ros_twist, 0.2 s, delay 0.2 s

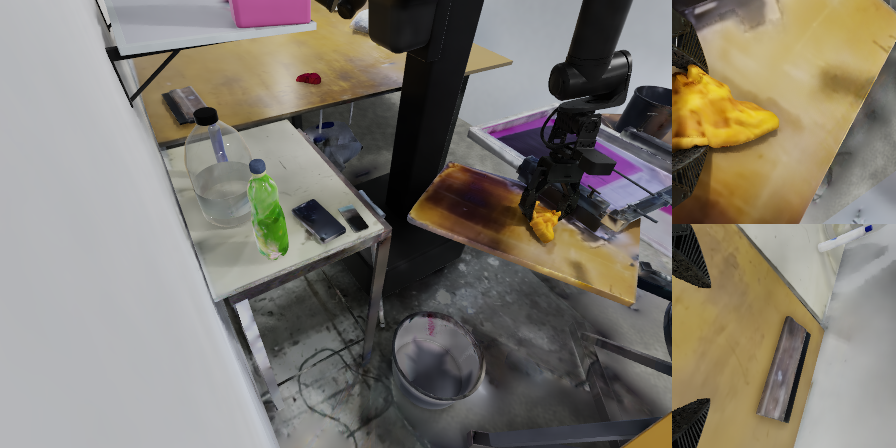R 267 -549 240, 71 40 -58, 48 -88 -2, 95. L -38 676 33, 14 24 -96, 86 -50 0, 64. Camera 719 947 645, -34 -61 -71, -87 49 0

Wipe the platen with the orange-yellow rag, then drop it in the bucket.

right_twist: {linear: {x: 0.000, y: 0.000, z: 0.000}, angular: {x: 0.00, y: 0.00, z: 0.00}}
right_gripper: {position: 0.095}
left_twist: {linear: {x: -0.008, y: -0.244, z: -0.001}, angular: {x: -0.16, y: 0.09, z: 0.00}}
left_gripper: {position: 0.062}
